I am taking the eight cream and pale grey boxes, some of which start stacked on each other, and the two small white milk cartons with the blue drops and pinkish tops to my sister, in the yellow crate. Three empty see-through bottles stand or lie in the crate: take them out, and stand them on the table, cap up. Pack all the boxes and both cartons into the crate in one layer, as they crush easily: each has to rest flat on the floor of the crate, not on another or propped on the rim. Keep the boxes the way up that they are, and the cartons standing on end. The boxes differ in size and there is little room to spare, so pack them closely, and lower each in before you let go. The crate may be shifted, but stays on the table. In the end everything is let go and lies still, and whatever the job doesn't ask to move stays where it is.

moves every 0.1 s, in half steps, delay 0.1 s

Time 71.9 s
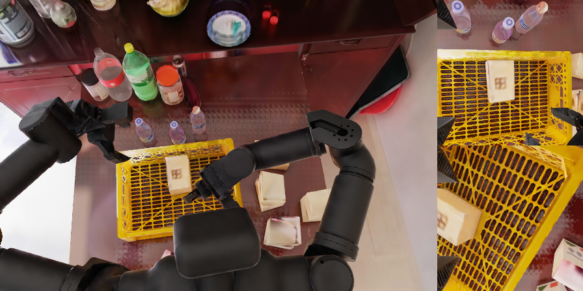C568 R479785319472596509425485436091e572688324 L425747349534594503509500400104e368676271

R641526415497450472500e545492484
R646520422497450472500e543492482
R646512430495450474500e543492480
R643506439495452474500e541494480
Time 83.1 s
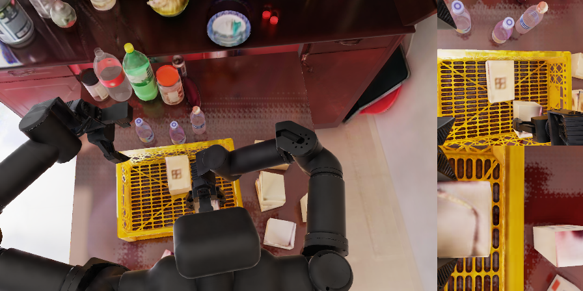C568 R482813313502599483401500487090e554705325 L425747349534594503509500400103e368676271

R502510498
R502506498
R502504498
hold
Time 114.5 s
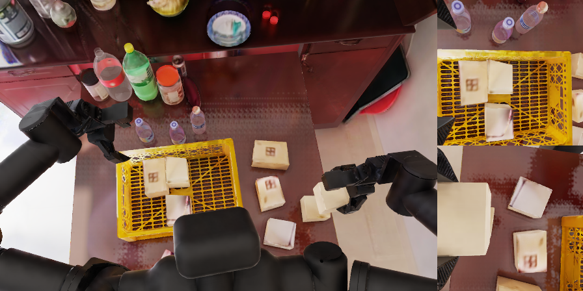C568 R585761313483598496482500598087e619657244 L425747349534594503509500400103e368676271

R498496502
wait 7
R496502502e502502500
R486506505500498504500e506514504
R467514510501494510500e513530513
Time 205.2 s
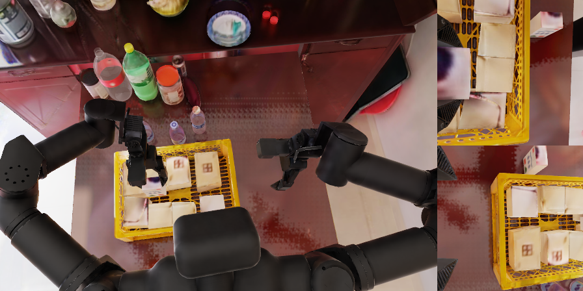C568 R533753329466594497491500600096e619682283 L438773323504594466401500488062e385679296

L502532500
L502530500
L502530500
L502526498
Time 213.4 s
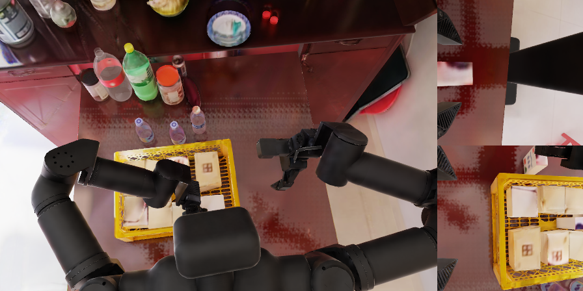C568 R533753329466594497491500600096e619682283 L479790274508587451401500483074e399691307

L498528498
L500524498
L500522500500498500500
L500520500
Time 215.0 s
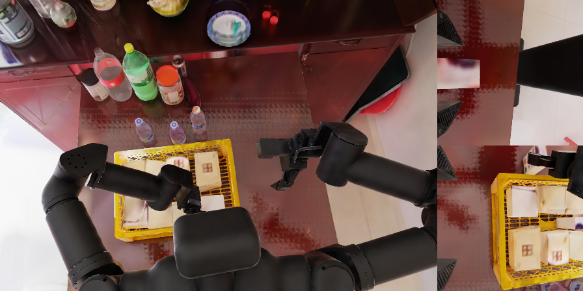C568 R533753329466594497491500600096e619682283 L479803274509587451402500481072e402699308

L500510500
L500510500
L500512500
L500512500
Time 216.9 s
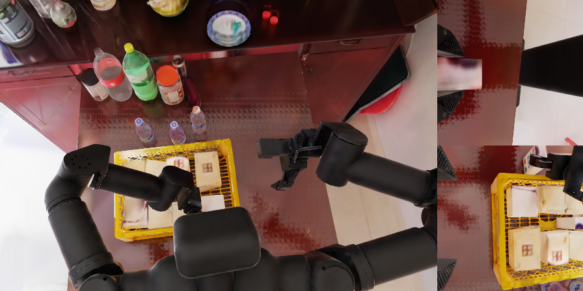C568 R533753329466594497491500600096e619682283 L479806274509587451402500481040e403701308

L500500500500500500487
L500500500500500500494
L500500500500500500494
L500456500500500500494
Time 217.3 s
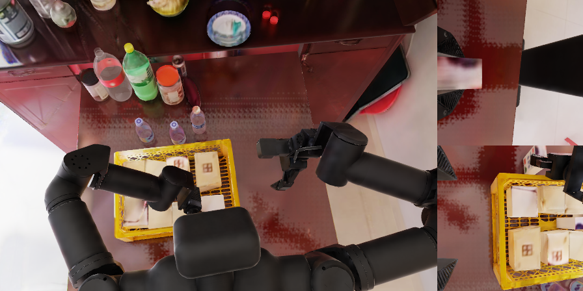C568 R533753329466594497491500600096e619682283 L479806274509587451402500481039e402699308

L500410500500500500504
L502386506
L501388510
L501388510
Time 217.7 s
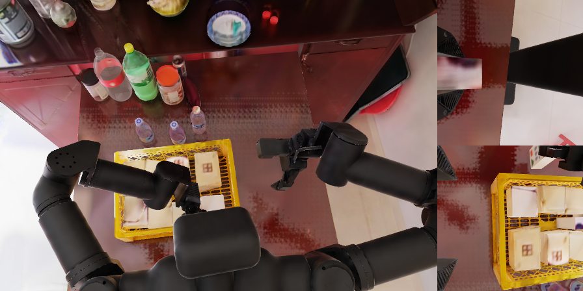C568 R533753329466594497491500600096e619682283 L479786273509586450402499481039e398690306

L501388510
L501388510
L500390508
L500434508
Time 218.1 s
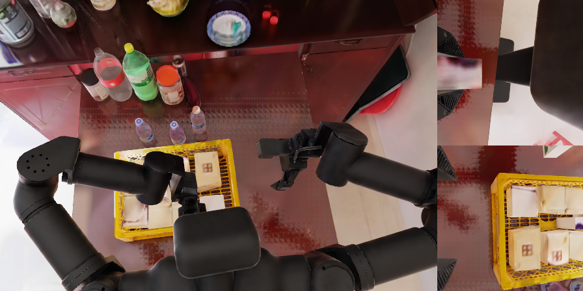C568 R533753329466594497491500600096e619682283 L479764273509586450402499481039e394679303

L502480508
hold
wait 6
L500500504498492500500e494494494
L505504520492470500500e487480485
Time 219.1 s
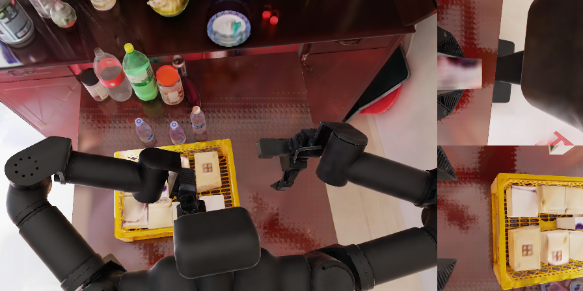C568 R533753329466594497491500600096e619682283 L479761274510586451402500479039e392674301

L507510548490442501500e477464473
L499516592492416506500e470450460
L485520631496400506500e465442448
L459524666504392506500e463442440
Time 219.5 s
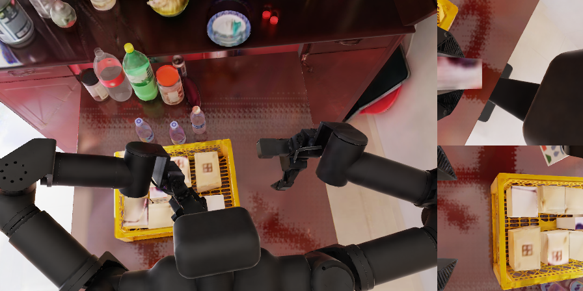C568 R533753329466594497491500600096e619682283 L481763286533582454422496437039e388668295

L429522676510394507500e463448436
L405514663512404509500e467458438
L405508631510424509500e475470449
L434502581508454504500e486482467
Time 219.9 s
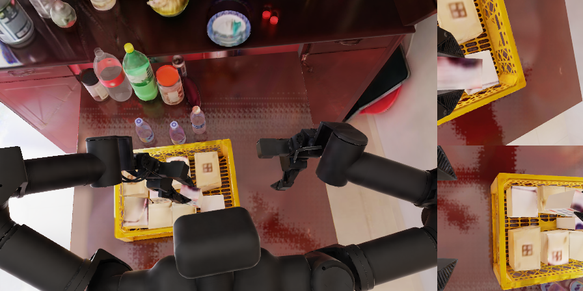C568 R533753329466594497491500600096e619682283 L466768321550586493491498400039e381659284

L470500532506482502500e493492486
L492498508
hold
hold
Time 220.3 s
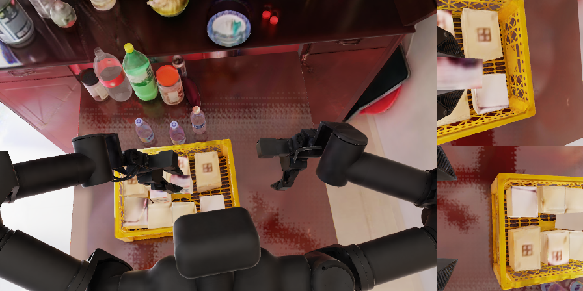C568 R533753329466594497491500600096e619682283 L462768325550587499498500400039e380657281

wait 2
L498514502
L498524502
L496532500
L498532498
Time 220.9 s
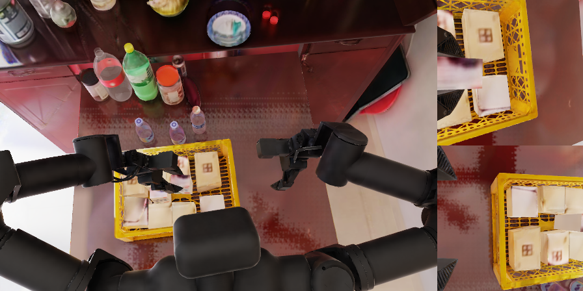C568 R533753329466594497491500600096e619682283 L461771325550587500498501400039e380659282

L498532498
L498532498
L496532498
L498532498
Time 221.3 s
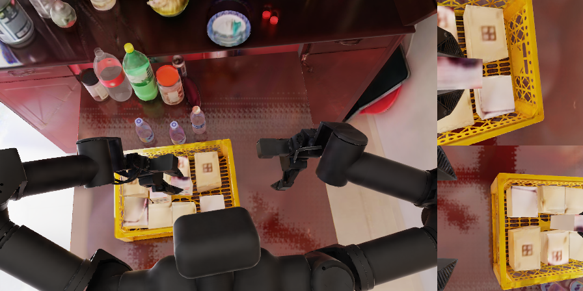C568 R533753329466594497491500600096e619682283 L461777325550587500499501400039e380662285

L500532498
L500532498
L500530498
L500530498
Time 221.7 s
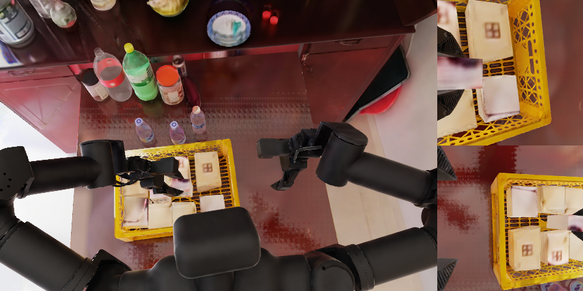C568 R533753329466594497491500600096e619682283 L461783325550587500499501400039e381666288

L502532498
L502532498
L502530498
L502528500
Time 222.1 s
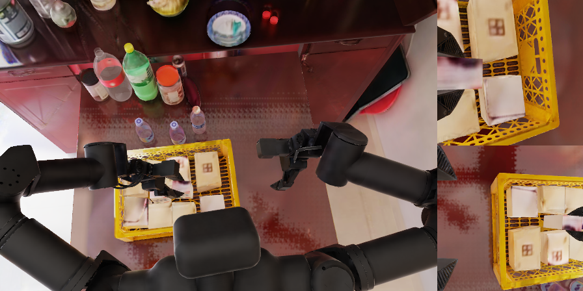C568 R533753329466594497491500600096e619682283 L460788325550587500499500400039e382669290

L504518500
L504516500
L504518500
L502522500
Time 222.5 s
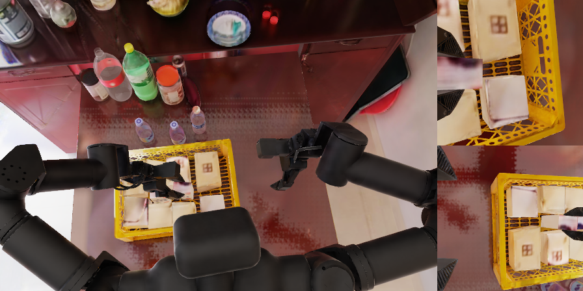C568 R533753329466594497491500600096e619682283 L460793325550587500499500400039e383672292

L502520500
L502516500
L504514500
L504514500
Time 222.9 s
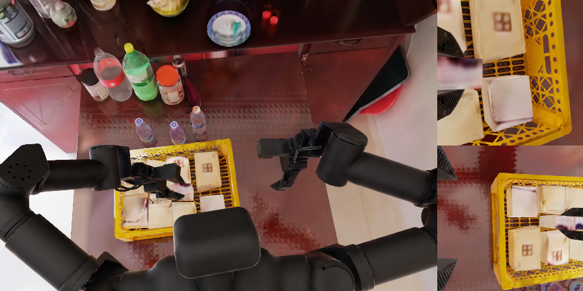C568 R533753329466594497491500600096e619682283 L460796325550587500499500400039e383674293

L504512500
L502512500
L504510500
L502510500
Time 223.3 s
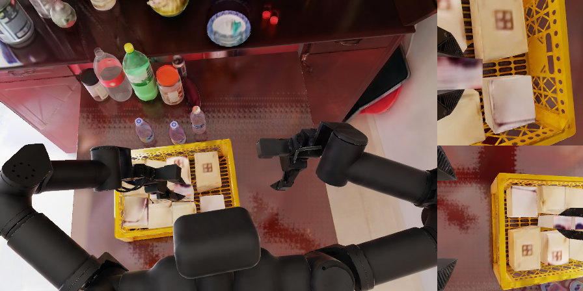C568 R533753329466594497491500600096e619682283 L460798325550587500499500400039e384675294

L504508500
L504510502
L504510502
L502510500
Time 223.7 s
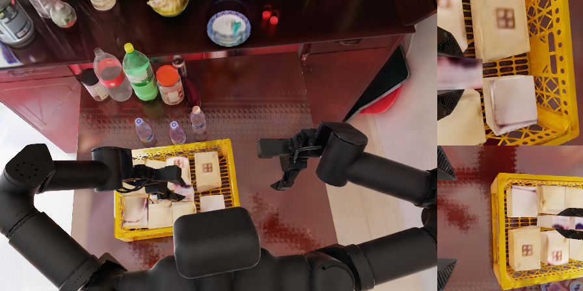C568 R533753329466594497491500600096e619682283 L460801325550587500499500400039e384677295

L502508500
L504508500
L504508502
L504508500
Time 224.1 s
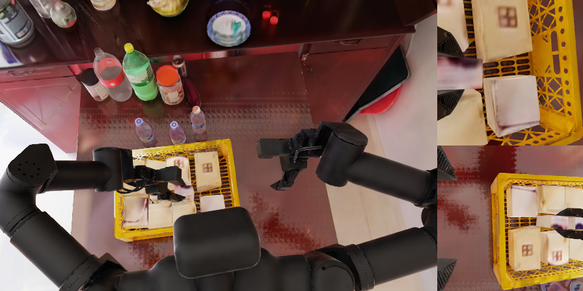C568 R533753329466594497491500600096e619682283 L460802325550587499499500400039e385678295

L504506502
L504502500
hold
hold
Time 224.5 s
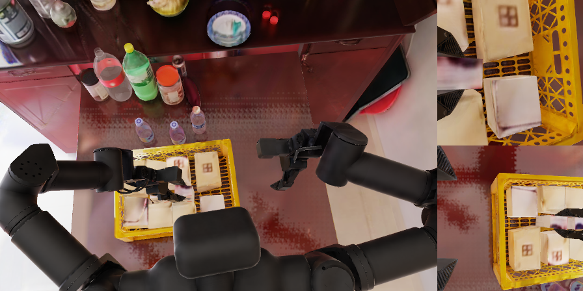C568 R533753329466594497491500600096e619682283 L460803325550587500499500400039e385679296

hold
L502500500500502500514
L502500500500502500514
L500502500500500500511
hold
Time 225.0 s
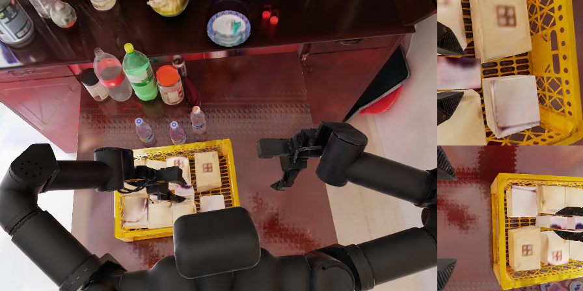C568 R533753329466594497491500600096e619682283 L461803325550587499498500400050e385678296

hold
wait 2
L498482500
L498464500
L486426501
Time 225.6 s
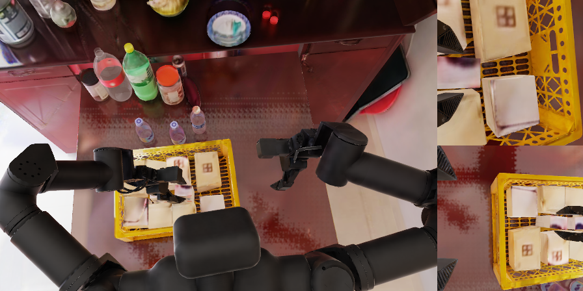C568 R533753329466594497491500600096e619682283 L461800325550587499498500400052e384675293

L472398501500498504500
L446394505501490512500
L426402504503488518500
L416410502503486520500
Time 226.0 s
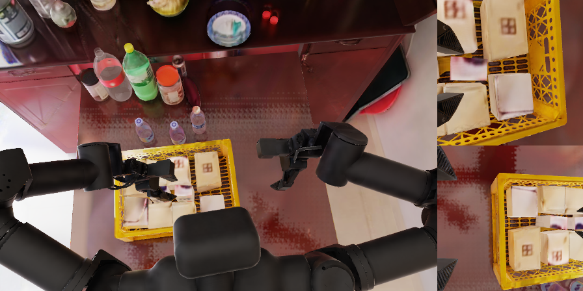C568 R533753329466594497491500600096e619682283 L450781323542591500503498400052e379663283

L414410503503486520500
L450444505503492512500
L487476509
hold
